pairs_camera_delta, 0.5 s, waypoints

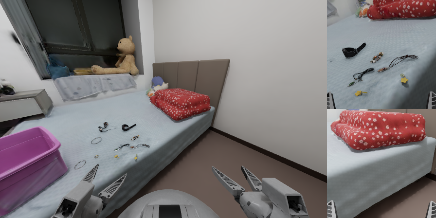R 284 264 400, 0 -8 100, 100 -1 0, 119. L -232 277 402, 2 -6 100, 94 33 0, 119. Base. Head 0 24. Camera 527, 0 -91 -41

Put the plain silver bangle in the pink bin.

R: position x=+0 y=+0 z=+0 | L: position x=+0 y=+0 z=+0 | base forward=+23 left=-8 turn_left=-0.6
